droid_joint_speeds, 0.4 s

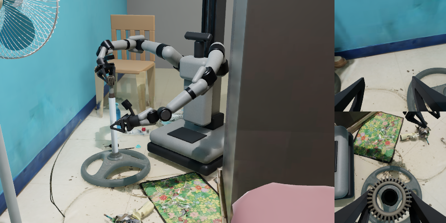R joints -37 93 -15 -113 51 14 -80, 432 -274 557, 12 69 -72, 99 -16 1, 45. L joints -71 18 -90 -54 80 -22 -27, 612 -37 409, 48 -84 -26, -87 -48 -7, 60. Camera 1560 1132 1021, -71 -62 -34, -66 75 0

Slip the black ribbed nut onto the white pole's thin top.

[0.04, 0.00, -0.02, -0.01, -0.01, -0.04, 0.04, 1.00, 0.00, 0.00, 0.00, 0.00, 0.00, 0.00, 0.00, 0.31]
